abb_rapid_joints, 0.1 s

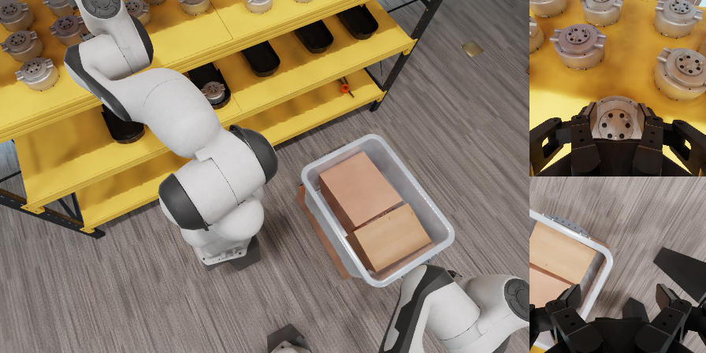R joints 17 -26 -9 -146 -4 120 26, 397 -198 280, 0 1 -100, -87 -50 -1, 85. L joints 104 -23 -5 -129 1 148 -49, -91 822 497, -14 65 -75, 98 21 0, 47. Camera 4 -4 1167, 16 33 -93, 90 -44 0
T_ROB_R: MoveAbsJ [17.0,-26.0,-8.8,-145.8,-4.3,120.3,26.2], vmax, fine, tool0;
T_ROB_R: g_MoveTo 84.7;
T_ROB_L: MoveAbsJ [104.4,-23.2,-5.0,-129.4,0.7,147.9,-48.8], vmax, fine, tool0;
T_ROB_L: g_MoveTo 46.5;

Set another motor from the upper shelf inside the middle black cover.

T_ROB_L: MoveAbsJ [104.5,-23.3,-5.3,-129.7,0.7,148.2,-49.2], vmax, fine, tool0;
T_ROB_L: g_MoveTo 46.4;
